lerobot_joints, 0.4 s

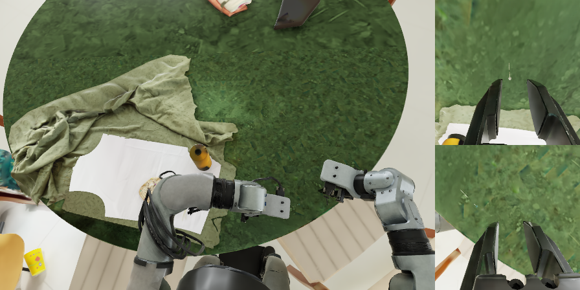R joints -65 -66 45 18 23 18 76, 316 -184 71, 8 49 -87, 98 -19 -2, 26. L joints -109 22 -91 3 -89 74 -6, 228 -9 34, 1 -5 -100, -100 -3 0, 27. Camera 150 10 712, 33 16 -93, 20 -98 -9
{"right_j1.pos": -64.8, "right_j2.pos": -66.0, "right_j3.pos": 45.5, "right_j4.pos": 18.3, "right_j5.pos": 23.3, "right_j6.pos": 18.5, "right_j7.pos": 75.8, "right_grip.pos": 32, "left_j1.pos": -109.4, "left_j2.pos": 22.3, "left_j3.pos": -90.8, "left_j4.pos": 2.8, "left_j5.pos": -88.7, "left_j6.pos": 73.9, "left_j7.pos": -6.0, "left_grip.pos": 33}

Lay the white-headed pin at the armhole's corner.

{"right_j1.pos": -66.2, "right_j2.pos": -67.6, "right_j3.pos": 49.3, "right_j4.pos": 17.6, "right_j5.pos": 26.7, "right_j6.pos": 18.0, "right_j7.pos": 73.4, "right_grip.pos": 32, "left_j1.pos": -110.6, "left_j2.pos": 19.0, "left_j3.pos": -94.7, "left_j4.pos": 8.2, "left_j5.pos": -88.7, "left_j6.pos": 71.8, "left_j7.pos": -8.9, "left_grip.pos": 32}
